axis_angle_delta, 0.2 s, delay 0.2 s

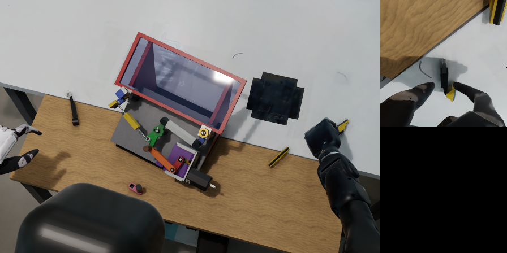R 598 -310 31, 40 -30 -87, 62 78 2, 24, tips 1 90 168, 1 137 181, -12 97 120, -32 101 120, -51 103 119. L 313 324 216, 53 -51 -68, 82 8 57, 34, tips -13 107 156, -14 163 161, 5 116 106, 20 117 104, 41 119 105. Camera -16 -147 1315, 39 13 -91, 31 -95 0

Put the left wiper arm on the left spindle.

right position: 0.2 0.0 -0.9; rotation: -0.15 0.47 0.87 0.5; gripper: 3.0; thumb: 0.0 0.1 0.0; index: 0.0 0.0 0.0
left position: 0.0 0.0 0.0; rotation: -0.73 -0.17 0.66 0.1; gripper: 4.0; thumb: 0.0 0.0 0.0; index: 0.0 0.0 0.0; middle: 0.0 0.0 0.0
